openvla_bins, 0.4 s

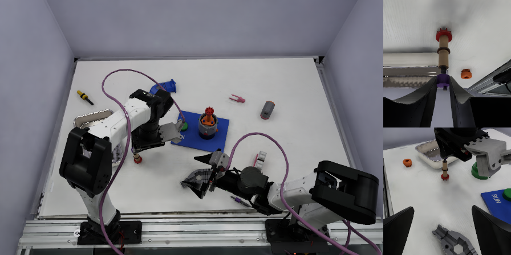R 2 135 875, -91 -36 20, 41 -80 45, 85. L -189 73 957, -18 53 83, 29 83 -47, 19. Camera 969, 1 -50 -87

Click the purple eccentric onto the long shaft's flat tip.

128 128 128 128 128 128 255 128 130 132 128 128 128 0
